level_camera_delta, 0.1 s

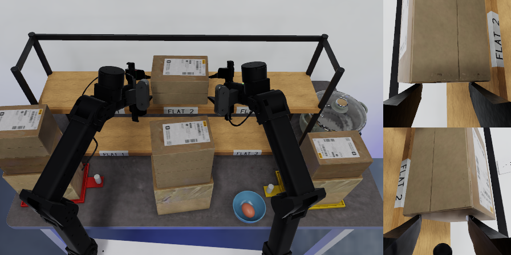R 76 664 666, -63 45 63, -1 -82 57, 59. L -115 667 668, 50 43 75, 1 87 -50, 58. Camera 1084, 2 79 61, 100 -2 0

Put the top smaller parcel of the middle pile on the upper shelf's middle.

R471510515503488505501 L532507511503521491501
